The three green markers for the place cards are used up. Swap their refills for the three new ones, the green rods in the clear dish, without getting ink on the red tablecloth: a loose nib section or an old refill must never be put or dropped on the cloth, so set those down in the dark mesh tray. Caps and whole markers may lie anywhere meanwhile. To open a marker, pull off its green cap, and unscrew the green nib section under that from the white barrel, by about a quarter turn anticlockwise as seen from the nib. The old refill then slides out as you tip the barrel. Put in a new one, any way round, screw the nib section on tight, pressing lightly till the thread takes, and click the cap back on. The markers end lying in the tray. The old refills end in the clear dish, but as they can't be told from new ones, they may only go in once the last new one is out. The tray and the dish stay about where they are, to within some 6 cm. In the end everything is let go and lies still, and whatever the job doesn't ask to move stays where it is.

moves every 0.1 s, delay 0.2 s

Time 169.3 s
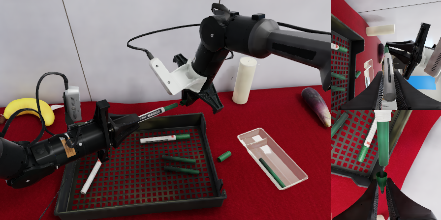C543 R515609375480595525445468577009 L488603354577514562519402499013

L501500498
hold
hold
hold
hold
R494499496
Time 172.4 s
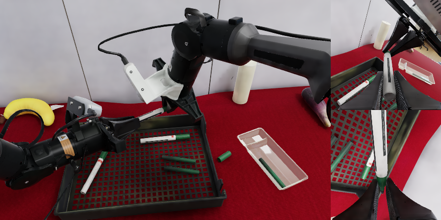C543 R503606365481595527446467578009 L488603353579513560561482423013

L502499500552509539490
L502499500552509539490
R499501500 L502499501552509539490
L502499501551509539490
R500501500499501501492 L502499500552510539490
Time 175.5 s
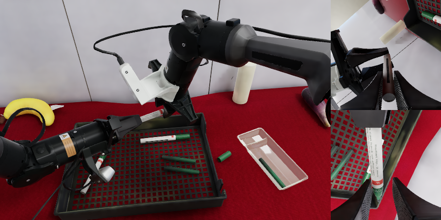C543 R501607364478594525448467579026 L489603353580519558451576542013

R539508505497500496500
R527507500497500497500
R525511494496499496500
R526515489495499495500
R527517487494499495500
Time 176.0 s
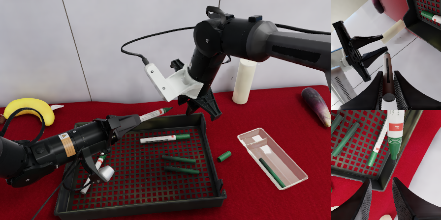C543 R515610368484596523446472580026 L488603353579519558451577542013

R530519488494500495500 L500500500488498490490
R533520489494500494500 L500500500475496481490
R531519490494500495500 L500500500470495477490
R531520489494500495500 L500500499466494474490
R531522489493500494500 L501500499464494473490
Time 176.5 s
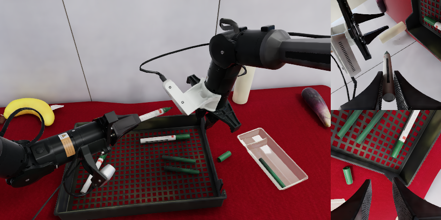C543 R528619363492599513444485582026 L488603353580518558463590523013

R529521490494500495500 L501500499466494474490
R524523491494499495500 L501500499478496483490
R519525492493498495500 L501501499489499492490
R515524493493498496500 L501501499496500497490
R513523493494498496500
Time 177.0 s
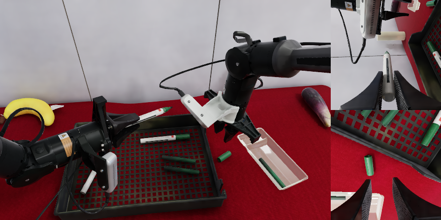C543 R538626360497600506444494583026 L488603353580517557489598486013

R510517494495499497500
R506515495496498497500
R504514496497498498500
R503513496497498498500
R502513497497498498500
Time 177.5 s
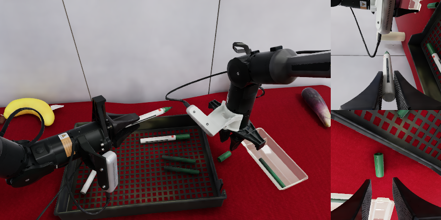C543 R542633358501600500443501582026 L488603353580517557491598484013

R502513497497498498500
R502512497497498498500
R502509499498499498500
R501506499
R501503500
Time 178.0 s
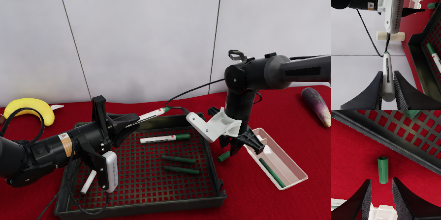C543 R542637357502600497441504581026 L488603353580517557490598484013

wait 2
R498503500
R495506501
R495508501
R495510500499500500500
R495511499
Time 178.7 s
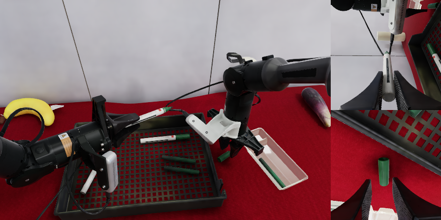C543 R542639358503600496441505581026 L488603353581517557491598484013

R495510499
R495508499
R496508499
R496509498
R497509498
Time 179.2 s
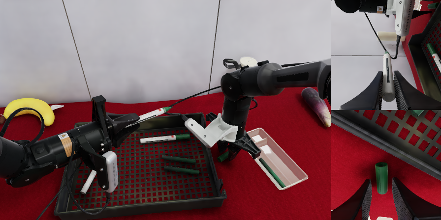C543 R542643358503600496441505581026 L488603353581517557491598484013

R497507497
R498505496
R498504496499500500474
R498504496499500500474
R499504495498500500488
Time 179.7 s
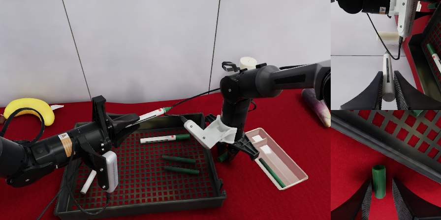C543 R541645359503600497441504581014 L488603353581517557491598484013

R499504495498500499488
R499503495498500499488
R499503496
R499503497
R499503497
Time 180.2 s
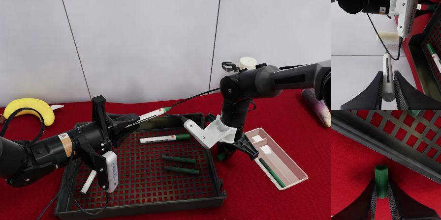C543 R541645359503600497441504581014 L488603353581517557491598484013

R499503497
R499503498
R500502498
R500502498
R500502498
R500488498
R500474498500501501490
R497459500503506504490
R494443506507512509490
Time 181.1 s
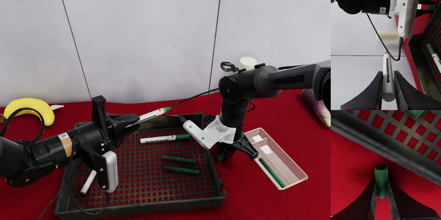C543 R541644358504600496441506580014 L488603353581517557491598484013

R482438514511515514490
R472440518512516516490
R461446523511516518490
R453447528512516520490
R450447530511515521490
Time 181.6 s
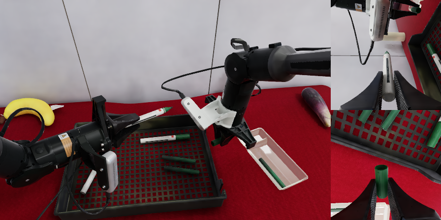C543 R535629359493600503454494588014 L488603353581517557491598484013

R450447530511515521490
R463458523508510515490
R476471514505506509490
R487481508504503505490
R491484505503503504490
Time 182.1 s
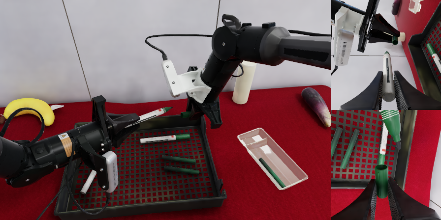C543 R517615368473595515472477593014 L488603353581517557491598484013

R492483505503502503490
R492482506503502503490
R493482506503502503490
R496484506503502503490
R499486506503501502490
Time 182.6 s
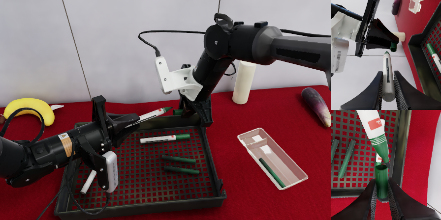C543 R512614368472594516475476594014 L488603353581517557491598484013

R501486506503501502490
R501486506503501502490
R501485506503501502490
R501485506503501502490
R501487505503501502490
R502489504
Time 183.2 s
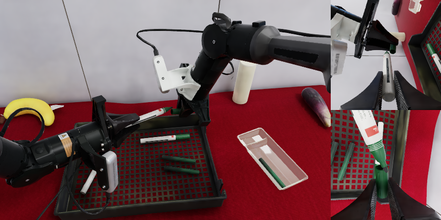C543 R511613368471594516475476594014 L488603353581517557491598484013

R502492503
R501495502
R500498501
hold
hold
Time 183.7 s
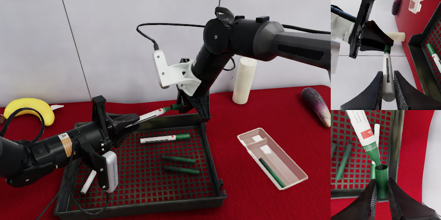C543 R511610369470594518476474593014 L488603353581517557491598484013

hold
R499499500500501501490
R497498498499503502490
R495498497499502502490
R493499495
R494503493
R493505489
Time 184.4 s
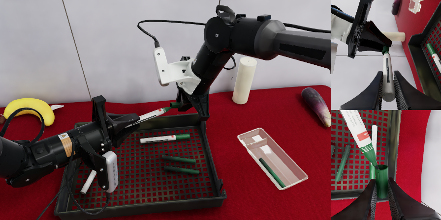C543 R511609369469593519478473594014 L488603353581517557491598484013

R492505489
R492504490
R492502492
R492501492
R492500495502493497490
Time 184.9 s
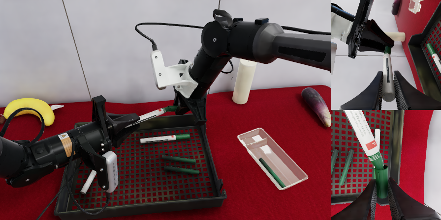C543 R509610367468593519480473594014 L488603353581517557491598484013

R493499497505485495490
R493498499507479494490
R492499499508476493490
R490499498506480494490
R489498496505485495490
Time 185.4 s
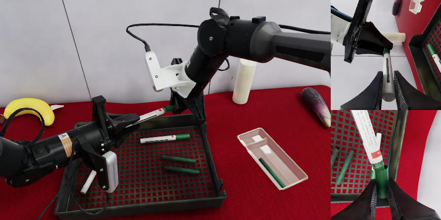C543 R507608367468593520467470589014 L488602353581517557491598484013

R488498494504488496490
R488498494502492498490
R489499494501494499490
R489500494500496500490
R489500494500496500490
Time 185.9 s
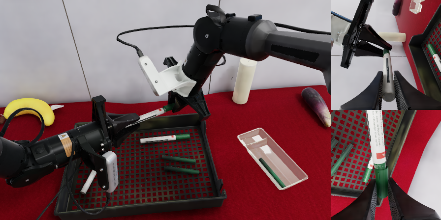C543 R506608367470593520452467581014 L488602353581516557491598484013

R489500494500496500490
R489500494500496500490
R490500494
R492500494
R493499495
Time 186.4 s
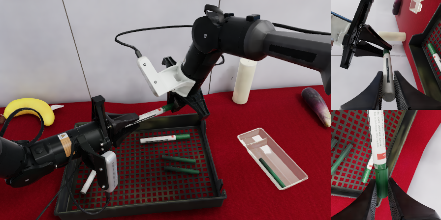C543 R505608367471593520450467580014 L488602353581516557491598484013

R496499497
R497499497
R501500500
R506501504
R506501504
R505501503
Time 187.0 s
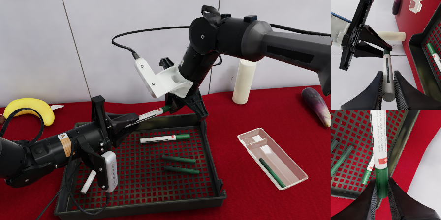C543 R505608367471594520448467579014 L488603353581517557491598484013

R505501503 L501500499500500500523
R505501503 L501500500500500500523
R505501503 L500499500500500500516
R511501508501503499490 L497498502
R513502509501503498490 L496498502
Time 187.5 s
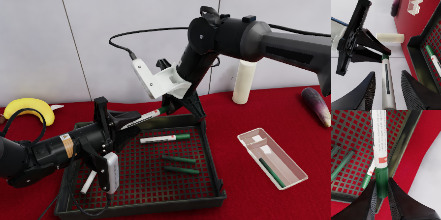C543 R502607365468593518447467578014 L489603353581518556490598484034

R511502508 L497498502
R510501506 L497498502
R506501504 L486496492
R503501501 L475494483
L472495479495496500487
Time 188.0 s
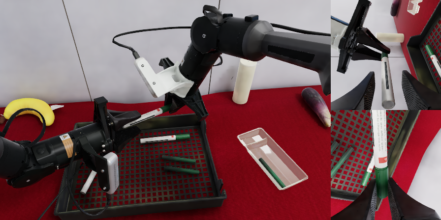C543 R505608367469593519448467579014 L488603353581518556490598483034

L475497480489494501487
R497514499497505497490 L483501486484491501494
R495528498494510494490 L486507490481488501500
R492540497493513491490 L489509493481488501500
R491547494493513490490 L491508495482488501500
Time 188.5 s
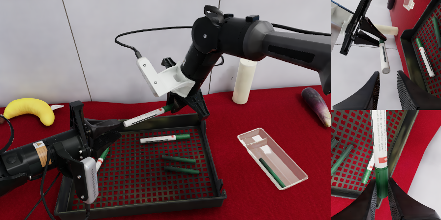C543 R505610368472594519452469582014 L477603347574527561492594468022

R492543494494511490490 L492507496485489500500
R492541495495512491490 L493506496486489499500
R492541496496512491490 L492506496487488499500
R492540495497512491490 L493505496488489499500
R494542495498509492490 L491506496486487499500
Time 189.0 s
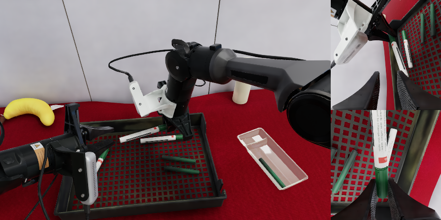C543 R503626366487598516463480591014 L474606345565540564498586449022

R495543496498507493490 L490507495484485498500
R497536497499504496490 L489508494482483497500
R497527499 L489508494482482497500
R497515499 L489507495483481497500
R497508498 L489505497484480497500
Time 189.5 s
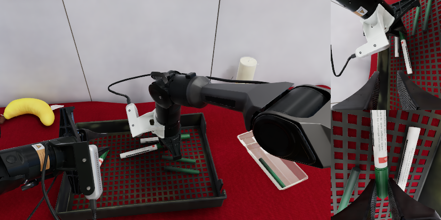C543 R502642365498599515472485595014 L470610343553553566511573432022

R498506497500499499514 L489504498485480496500
R499505497499499499508 L490503498485480496500
R499505497 L490503497486480496500
R499504496 L490503497486479497500
R499489497500498499511 L490503497487479497500
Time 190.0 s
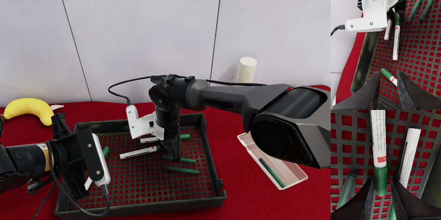C543 R501643366497599516473484595021 L464615341536569564536553423022

R499475497502497500511 L490502497487479497500
R501471498507493503506 L491502497487479497500
R502470499513488506500 L492503496487479497500
R502475502517485508500 L492505495487478498500
R501478504518484510500 L491507495487478499500
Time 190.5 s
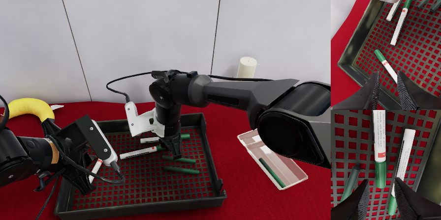C543 R502637365494598521468478592032 L459617340520579558560537429022

R500479504519485510500 L491508495487478499500
R501478505519485511500 L491508495488478500500
R502477506519486511500 L492508494488477500500
R503476507519486511500 L492507494488477500500
R503476507520487512500 L492508494489477500500
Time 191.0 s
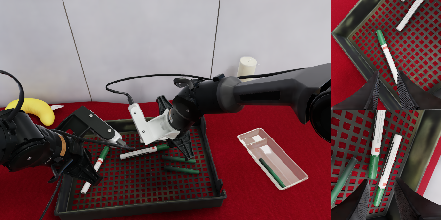C543 R502631364476589538456455578032 L456620338505587550579527445022

R503476506520487512500 L492510494489477501500
R502477505519489512500 L494522494491483501500
R502477505517490511500 L496533495493488501500
R502480505514492509500 L498533496496493501500
R502481504513493510500 L499531498498497501500
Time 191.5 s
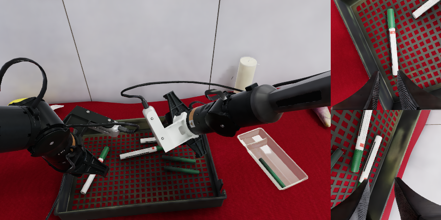C543 R503623366453571553453429553032 L452627336491593535593520469022

R502482503513494510500 L500527500
R502483503512494509500 L501523500
R502485503510496506500 L500517500
R502484503510496507500 L500509499
R503483503511495508500 L500504499
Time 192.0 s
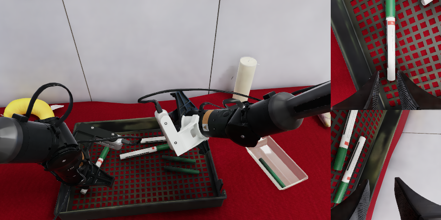C543 R504618366441556558458417537032 L452637335490594533594520473022

R503483503512495509500 L499502499
R503486502510496507500 L499502499
R502488502509497506500 L499502499
R502490502508497506500 L499502499
R503491501509496507500
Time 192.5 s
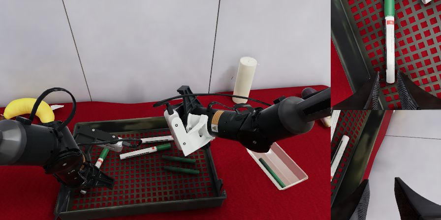C543 R504612367432542560465409523032 L452638335490594534594520473022

R503494501508497506500
R503497501505498504500
R502499501
R502501501
R502502501
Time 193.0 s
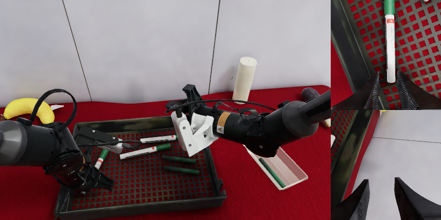C543 R504609367427532561471405514032 L451639335490594534594520472022

R502502501
R502502501
R502502501
hold
hold
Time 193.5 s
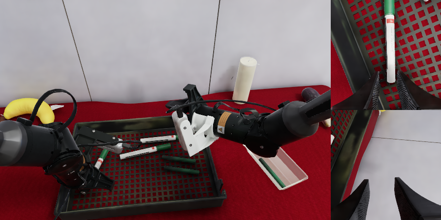C543 R504609367427531561471405514032 L451639335490594534594520472022

hold
hold
L500503500
L499506501
L499508501
L499509501
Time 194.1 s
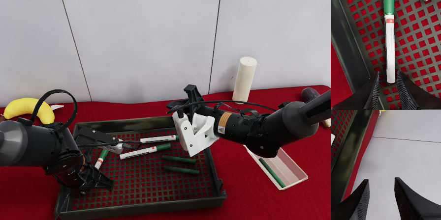C543 R504610367427531561471405514032 L452639335490594534593521471022

L498509501
L498509501
L498507501
L498507501
L498508501
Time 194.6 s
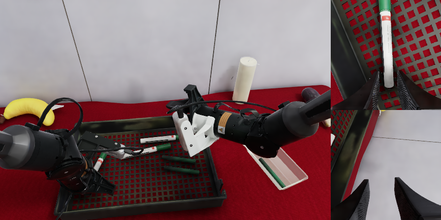C543 R504610367427531561471405514032 L452643335490594533593521470022

L497507501
L497504501
L497502501
L498500500500498499479
L498500500500498499479
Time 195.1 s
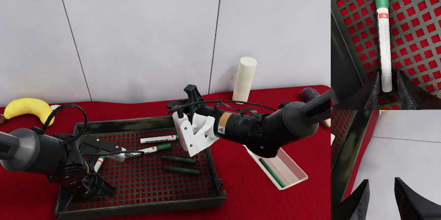C543 R504610367427531561471405514032 L452645335490594534593521470022

L497500500500498500488
L497500500500498500489
L498500500500498500489
hold
hold
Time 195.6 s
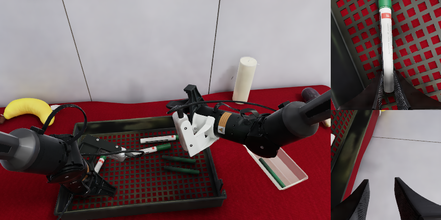C543 R504610367427531561471405514032 L452645335490594534593520470013

hold
hold
hold
L499486500
L499472500
L511464505499503498490
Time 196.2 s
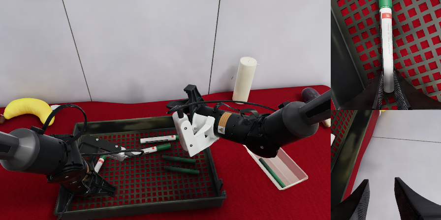C543 R504610367427531561471405514032 L452645335490594534594520471013

L524462511498505495490
L531465514497507493490
L536467514496509491490
L539469513495511489490
L540470513495512487490
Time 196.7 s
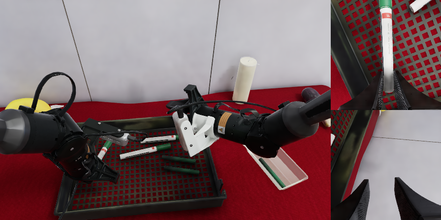C543 R504610367427531561471405514032 L457634338495596529593515466013

L541471513495513485490
L540473513495513484490
L532479510496511487490
L529481508497511488490
L526483508498510488490
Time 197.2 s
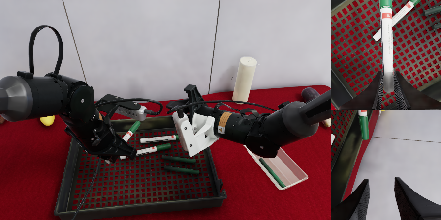C543 R504610367427531561471405514032 L471624343515596522588497453013

L524483508498509488490
L521485507499508490490
L518486506500507491490
L516488505500506492490
L515489505501506493490
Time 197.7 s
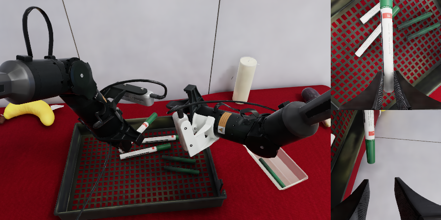C543 R504610367427531561471405514032 L480620346531594515581482444013

L514489505501505493490
L513489505501505493490
L513489505501505493490
L512489504501505494490
L510491504501503496490
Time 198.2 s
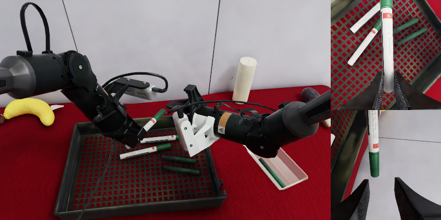C543 R504610367427531561471405514032 L484618347539591512576476440013

L508492503501502497490
L507493502501502497490
L506493502501502497490
L506493502502501498490
L505494502
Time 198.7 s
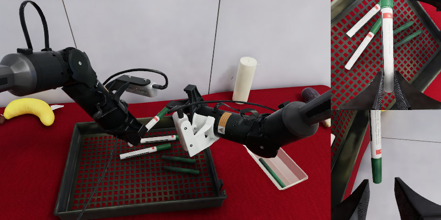C543 R504610367427531561471405514032 L485617347541591511574474438013

L505495502
L504495502
L504496501
L503498500
L502498500
